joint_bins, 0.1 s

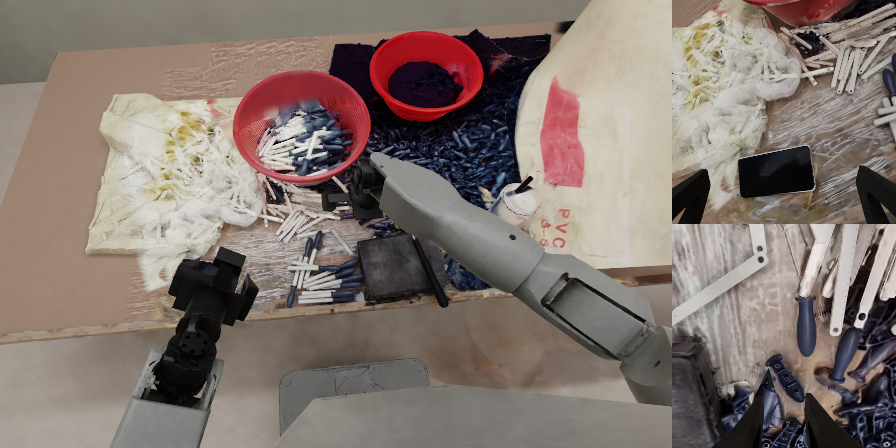R joints -27 -23 52 84 47 -42 76, 535 -47 71, 8 5 -100, 100 0 8, 25. L joints -40 26 -2 -137 -9 47 3, 358 252 238, 77 0 -63, -33 -85 -41, 90. Torso joints -300. Base. Head -6 66. Camera 165 55 841, 41 -4 -91, -10 -100 0

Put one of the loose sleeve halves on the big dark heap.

127 131 130 124 129 130 132 74 128 128 128 128 128 128 128 253 128 128 128 128 128 128
